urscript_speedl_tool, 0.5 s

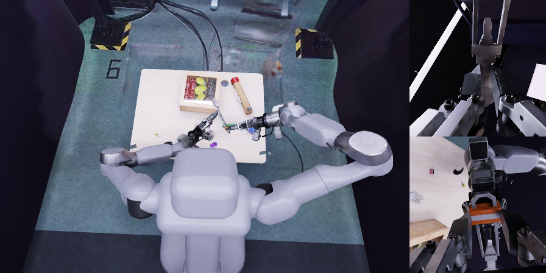R 118 1086 388, -88 48 -2, -43 -79 -44, 32. L 65 1070 467, 64 -59 49, 42 80 42, 12. Camera 1374, 0 95 30, 100 0 0

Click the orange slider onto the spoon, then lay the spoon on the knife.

speedl(in_tool([-0.039, 0.002, 0.009, 0.00, 0.00, 0.00]), a=5) # right
rq_move(255) # right
speedl(in_tool([0.000, -0.001, 0.000, 0.00, 0.00, 0.00]), a=5) # left
rq_move(255) # left
